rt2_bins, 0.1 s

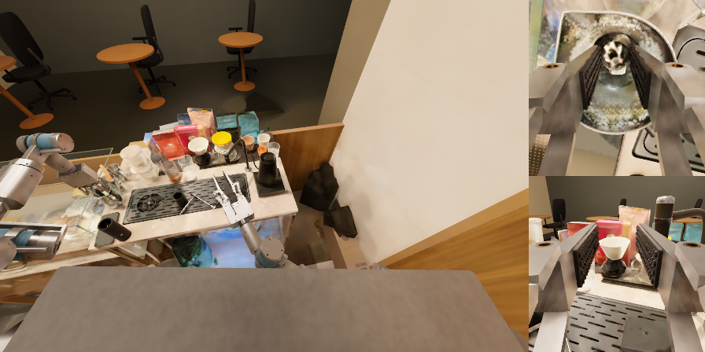R 489 176 230, 87 50 0, 50 -87 0, 34. L 507 739 58, 12 7 -99, 47 -88 0, 26. Base. Camera 55 1 781, 62 0 -78, 1 -100 0

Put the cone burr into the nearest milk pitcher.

0 128 128 128 128 128 128 160 128 128 128 128 128 128 149 128 128 128
